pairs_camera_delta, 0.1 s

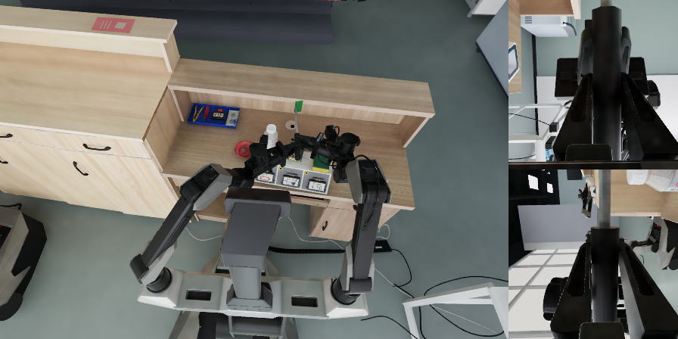R 165 -113 994, -87 -41 28, 2 52 85, 20. L 156 -86 977, 84 -47 26, -3 -52 -85, 19. Camera 1104, -1 -51 -86

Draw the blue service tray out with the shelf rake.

R: position x=+0 y=-1 z=-2 rotation rx=+0.4 ry=-0.1 rz=-0.1 grip=-20 | L: position x=+0 y=+0 z=+0 rotation rx=-0.1 ry=-0.1 rz=+0.1 grip=-19
